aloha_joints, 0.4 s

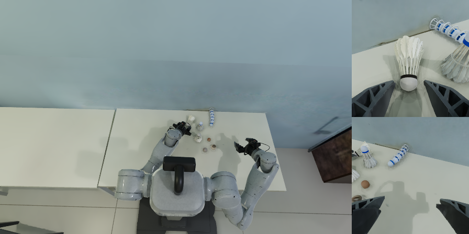R joints -110 -67 138 -114 -3 38 70, 362 -415 133, 76 28 -58, 36 -93 2, 79. L joints 78 -87 -59 -88 -8 37 1, 526 -62 23, 73 -43 -53, -51 -86 1, 41. Camera -156 17 1245, 52 1 -85, 5 -100 2
[1.354, -1.515, -1.021, -1.529, -0.146, 0.654, 0.009, 0.52, -1.914, -1.169, 2.416, -1.990, -0.053, 0.665, 1.223, 1.00]

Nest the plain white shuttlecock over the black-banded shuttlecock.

[1.316, -1.538, -1.015, -1.455, -0.142, 0.623, 0.009, 0.50, -1.914, -1.169, 2.416, -1.990, -0.053, 0.665, 1.223, 1.00]
